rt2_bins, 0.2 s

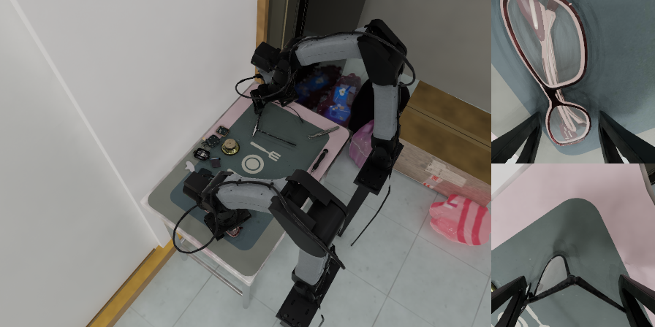R 387 -196 45, 19 7 -98, -50 -85 -16, 98. L 266 206 17, -2 -11 -99, -37 -92 11, 63. Camera 26 499 970, 28 -43 -86, -83 -55 0

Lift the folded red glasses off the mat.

0 128 128 128 128 128 127 16 128 128 128 128 129 127 108
